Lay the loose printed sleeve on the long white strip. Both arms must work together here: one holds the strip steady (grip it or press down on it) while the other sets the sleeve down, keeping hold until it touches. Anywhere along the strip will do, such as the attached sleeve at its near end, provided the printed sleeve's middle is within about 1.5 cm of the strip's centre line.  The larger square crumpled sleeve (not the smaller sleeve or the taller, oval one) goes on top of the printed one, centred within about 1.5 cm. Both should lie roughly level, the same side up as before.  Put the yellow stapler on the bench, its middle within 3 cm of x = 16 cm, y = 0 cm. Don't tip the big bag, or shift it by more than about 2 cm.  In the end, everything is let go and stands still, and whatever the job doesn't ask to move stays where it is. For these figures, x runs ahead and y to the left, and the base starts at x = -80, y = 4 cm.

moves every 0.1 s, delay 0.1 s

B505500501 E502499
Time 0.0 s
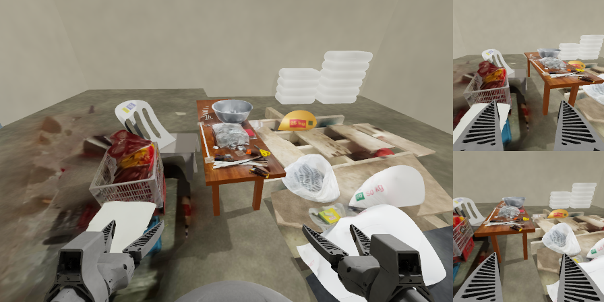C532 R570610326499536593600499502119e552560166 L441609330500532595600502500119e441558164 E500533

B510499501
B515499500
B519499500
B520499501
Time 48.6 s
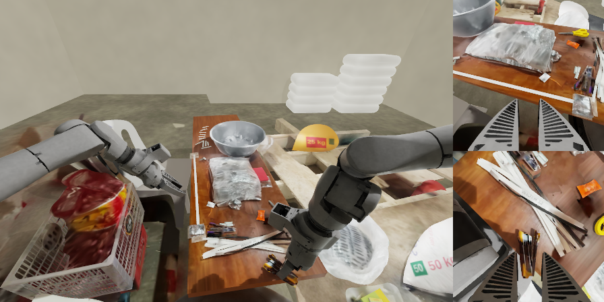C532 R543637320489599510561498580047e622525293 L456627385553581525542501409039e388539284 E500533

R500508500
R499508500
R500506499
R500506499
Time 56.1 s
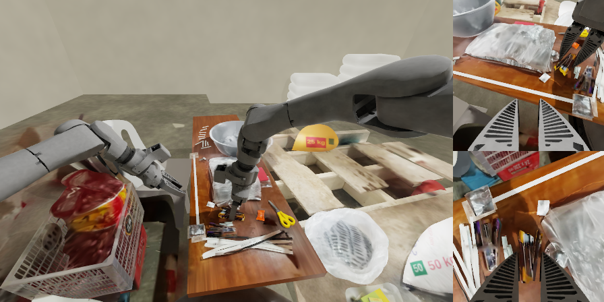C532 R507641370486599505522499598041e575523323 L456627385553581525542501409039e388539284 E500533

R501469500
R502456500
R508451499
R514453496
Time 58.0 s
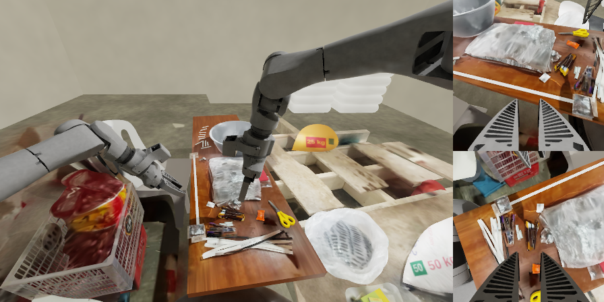C532 R514611366486599505522499598041e585505319 L456627385553581525542501409039e388539284 E500533

hold
hold
hold
hold
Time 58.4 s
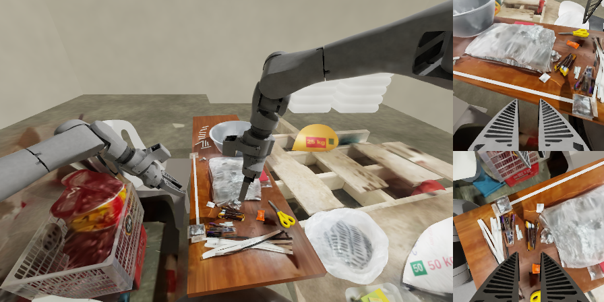C532 R514611366486599505522499598041e585505319 L456627385553581525542501409039e388539284 E500533

hold
hold
hold
hold
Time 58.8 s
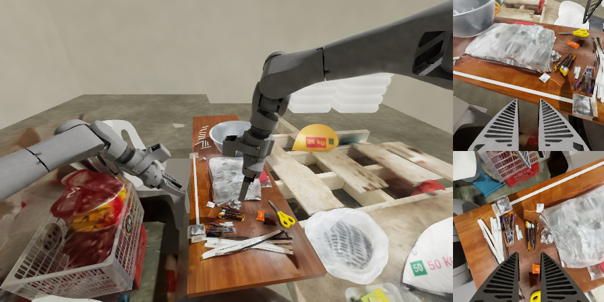C532 R514611366486599505522499598041e585505319 L456627385553581525542501409039e388539284 E500533

done
